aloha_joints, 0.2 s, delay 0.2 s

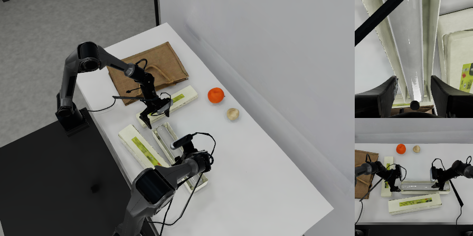R joints 6 113 -62 41 46 -103, 326 -124 123, 0 48 -88, -100 7 3, 49. L joints -17 119 -66 -37 42 90, 331 110 92, -1 -44 -90, 98 19 -11, 99. Camera 85 -472 1157, 26 44 -86, 86 -52 0
[-0.301, 2.078, -1.150, -0.644, 0.733, 1.563, 0.99, 0.108, 1.969, -1.078, 0.722, 0.809, -1.791, 0.49]

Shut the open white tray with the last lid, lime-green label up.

[-0.279, 2.054, -1.202, -0.503, 0.641, 1.117, 1.00, 0.031, 1.731, -0.961, 0.614, 0.767, -1.569, 0.48]
